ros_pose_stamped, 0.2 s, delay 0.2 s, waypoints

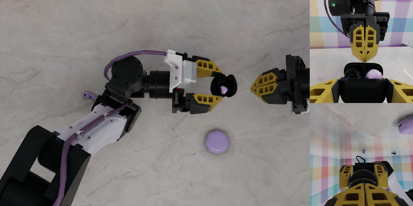R 389 -227 107, 14 83 -54, -98 18 2, 0. L 403 -149 107, -14 -99 5, -99 14 2, 49. Camera 180 -3 780, 28 -3 -96, -10 -100 0
right_pose: {position: {x: 0.3890, y: -0.2268, z: 0.1069}, orientation: {x: -0.556, y: 0.678, z: 0.315, w: 0.362}}
right_gripper: {position: 0.0000}
left_pose: {position: {x: 0.4030, y: -0.1493, z: 0.1067}, orientation: {x: 0.459, y: -0.516, z: 0.468, w: 0.551}}
left_gripper: {position: 0.0489}

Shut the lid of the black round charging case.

right_pose: {position: {x: 0.3896, y: -0.2183, z: 0.1005}, orientation: {x: -0.559, y: 0.668, z: 0.323, w: 0.371}}
left_pose: {position: {x: 0.4025, y: -0.1490, z: 0.1067}, orientation: {x: 0.461, y: -0.518, z: 0.464, w: 0.551}}
left_gripper: {position: 0.0062}
